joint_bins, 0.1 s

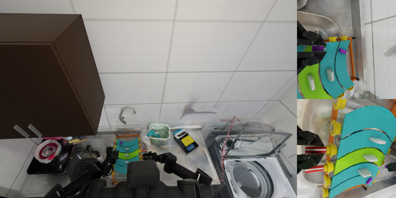R joints -24 -43 60 -112 14 26 33, 389 -11 43, 32 58 -75, 89 7 44, 16. L joints 13 64 -21 -131 71 21 42, 409 247 111, 74 -9 -67, -11 -99 1, 13. Camera -107 -14 1352, 70 -3 -72, -1 -100 3

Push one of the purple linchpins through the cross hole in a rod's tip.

128 128 128 128 128 128 128 0 116 129 132 130 162 148 145 0
